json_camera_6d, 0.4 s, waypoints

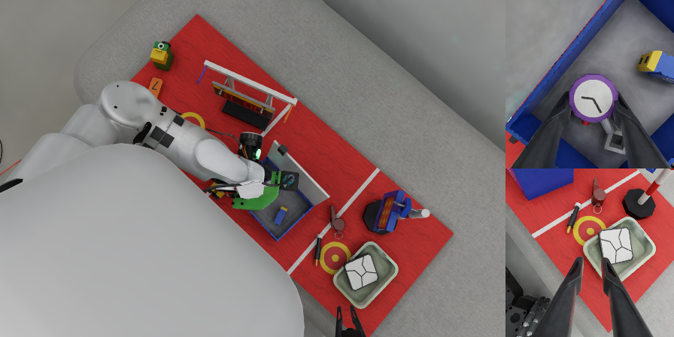R 158 243 650, 2 -67 74, 98 -14 -16, 18. L 35 37 746, 49 20 85, -12 98 -16, 36. Camera 795, 0 -15 -99
{"right": {"position": [0.158, 0.243, 0.650], "rotation": [-0.215, -0.728, -0.651, 0.976, -0.145, -0.161], "gripper": 0.018}, "left": {"position": [0.035, 0.037, 0.746], "rotation": [0.866, 0.027, -0.499, -0.121, 0.980, -0.157], "gripper": 0.036}}

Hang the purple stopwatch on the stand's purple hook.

{"right": {"position": [0.159, 0.243, 0.650], "rotation": [-0.216, -0.727, -0.652, 0.976, -0.146, -0.161], "gripper": 0.019}, "left": {"position": [0.033, 0.034, 0.730], "rotation": [0.866, 0.026, -0.499, -0.120, 0.980, -0.157], "gripper": 0.000}}
